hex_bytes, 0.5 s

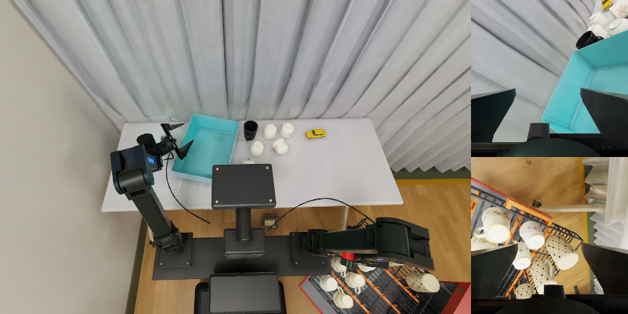R 480 976 101, 33 90 29, 25 -38 89, 83. L -210 788 533, 71 16 69, 34 78 -53, 84. Camera 993, 0 88 47, 100 0 0

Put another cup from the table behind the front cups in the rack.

94BA5980265B8B256C020800800800800800800000
